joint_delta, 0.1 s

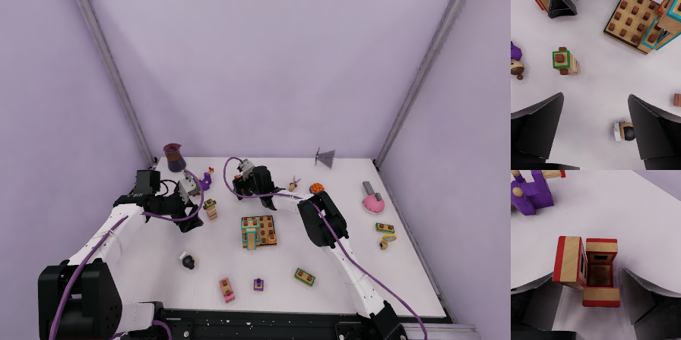R joints 33 150 110 19 -9 -5, 559 99 27, 67 66 -34, 70 -71 1, 75. L joints 4 76 56 -35 44 46, 320 231 161, 46 -68 -58, -83 -55 -1, 85. Camera -126 16 825, 70 2 -71, 2 -100 -1

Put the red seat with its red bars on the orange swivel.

R500500500500500500495 L500500500500500500501
